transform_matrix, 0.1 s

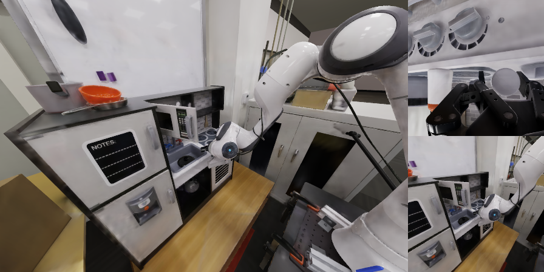R 708 7 13, 78 -37 -51, 43 90 0, 52. Camera 227 451 464, 67 -57 -48, -67 -74 -4
matrix: -0.466 0.426 0.776 0.708 0.218 0.905 -0.366 0.007 -0.858 -0.001 -0.514 0.013; gripper: 0.052

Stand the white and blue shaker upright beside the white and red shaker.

matrix: -0.498 0.423 0.757 0.706 0.230 0.906 -0.355 0.010 -0.836 -0.003 -0.548 0.021; gripper: 0.051
